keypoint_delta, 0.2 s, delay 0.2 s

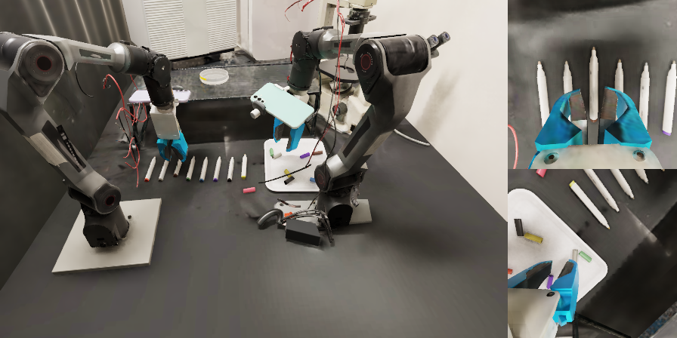R 84 498 743, -14 98 14, -63 -20 75, 28. L -238 531 721, -1 98 22, 100 1 -1, 29. Camera 569, -1 62 78, 100 1 0

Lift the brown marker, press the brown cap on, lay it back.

R527502511527497535501510457 L500500500495501499504501499
